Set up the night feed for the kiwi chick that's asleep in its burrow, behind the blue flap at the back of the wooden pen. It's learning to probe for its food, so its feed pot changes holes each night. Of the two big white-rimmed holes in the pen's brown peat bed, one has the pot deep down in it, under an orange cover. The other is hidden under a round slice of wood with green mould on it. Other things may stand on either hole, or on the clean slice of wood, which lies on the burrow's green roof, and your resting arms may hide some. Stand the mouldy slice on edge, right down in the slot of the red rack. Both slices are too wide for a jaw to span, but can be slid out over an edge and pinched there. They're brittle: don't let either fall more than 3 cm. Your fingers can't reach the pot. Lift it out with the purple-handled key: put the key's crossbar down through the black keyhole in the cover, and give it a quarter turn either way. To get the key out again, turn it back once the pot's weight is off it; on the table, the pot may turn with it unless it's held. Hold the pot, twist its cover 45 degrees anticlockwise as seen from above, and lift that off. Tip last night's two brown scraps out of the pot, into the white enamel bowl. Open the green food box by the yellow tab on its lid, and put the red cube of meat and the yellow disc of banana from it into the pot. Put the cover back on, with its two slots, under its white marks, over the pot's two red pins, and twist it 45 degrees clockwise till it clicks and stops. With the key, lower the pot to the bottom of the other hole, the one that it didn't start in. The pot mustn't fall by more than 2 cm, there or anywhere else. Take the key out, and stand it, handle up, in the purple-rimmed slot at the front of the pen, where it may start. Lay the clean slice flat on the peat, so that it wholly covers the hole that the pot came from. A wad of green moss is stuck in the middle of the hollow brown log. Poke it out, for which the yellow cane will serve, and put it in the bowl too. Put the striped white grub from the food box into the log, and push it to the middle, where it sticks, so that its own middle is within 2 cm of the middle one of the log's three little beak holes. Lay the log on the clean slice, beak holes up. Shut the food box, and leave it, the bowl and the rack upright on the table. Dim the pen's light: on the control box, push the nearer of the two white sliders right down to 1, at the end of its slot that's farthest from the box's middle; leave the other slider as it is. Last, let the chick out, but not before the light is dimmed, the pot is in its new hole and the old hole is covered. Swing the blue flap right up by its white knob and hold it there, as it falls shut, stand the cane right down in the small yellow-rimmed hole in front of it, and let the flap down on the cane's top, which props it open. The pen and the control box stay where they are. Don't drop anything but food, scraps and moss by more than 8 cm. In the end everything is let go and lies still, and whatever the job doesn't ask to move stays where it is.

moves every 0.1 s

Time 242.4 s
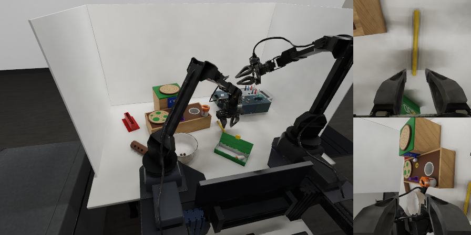C536 R580595465411545499456413478040 L573651437500600506597498522037

hold
hold
hold
L500510497
L501517495
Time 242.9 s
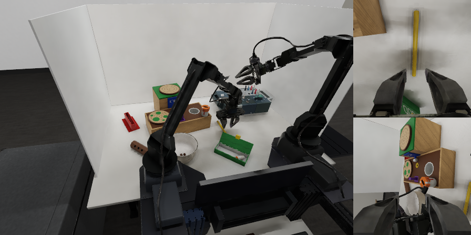C536 R580595465411545499456413478040 L573653438500600506597498522037

L500518495
L498518495
L497517496
L497516496
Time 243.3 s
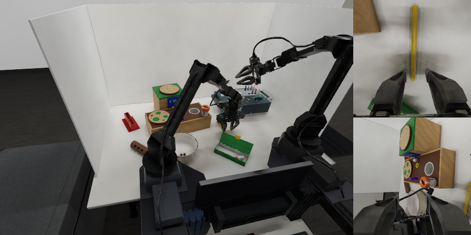C536 R580595465411545499456413478040 L574658437501600506597498522037

L497512496
L497510497
L497510497
L497511497
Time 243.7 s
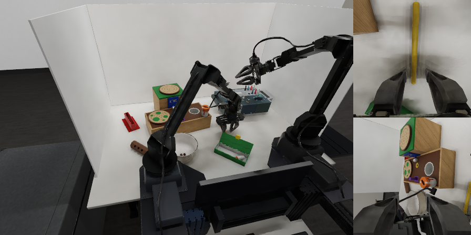C536 R580595465411545499456413478040 L574661437501600506597498522037

L497511497
L497510497
L497507497
L497504498
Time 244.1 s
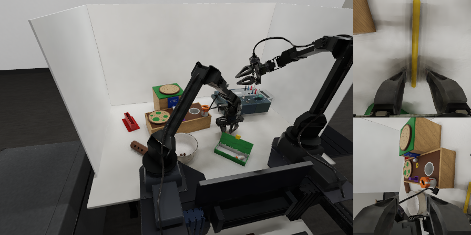C536 R580595465411545499456413478040 L574663437501600506597498522037

L497504497
L497503498
L497502498
L497502498
L497502498
L497502498
L497502498
L497502498
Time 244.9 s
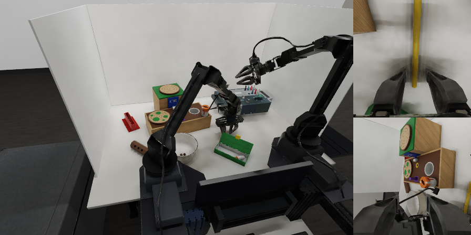C536 R580595465411545499456413478040 L574664437500600506598498522037

L498501498
hold
L499500500500501500463
L500500500500501500463
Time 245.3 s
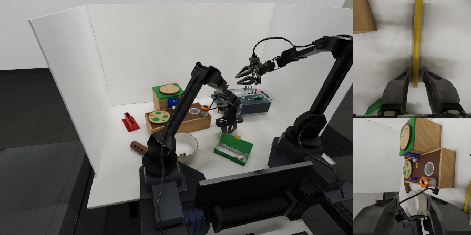C536 R580595465411545499456413478040 L573664436500600506597499522016

L500500500500500500478
L499500500500500500491
L500500500500501500491
L499500500500500500491
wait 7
L501489500
L502479501501501499491
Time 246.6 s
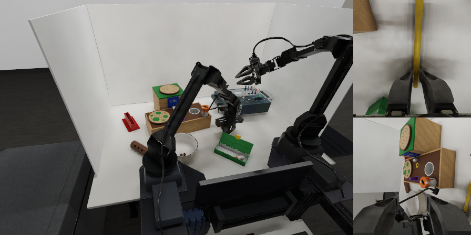C536 R580595465411545499456413478040 L573663436500600506598499522010

L503472502
L504469503
L498464497504505499491
L493460491507510500491
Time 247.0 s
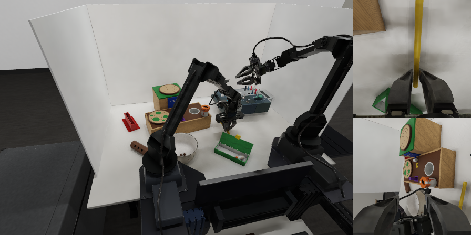C536 R580595465411545499456413478040 L572654435500600508598499519010

L494463491507510500491
L498462492508511499491
L498459495509511499491
L499458498510511498491
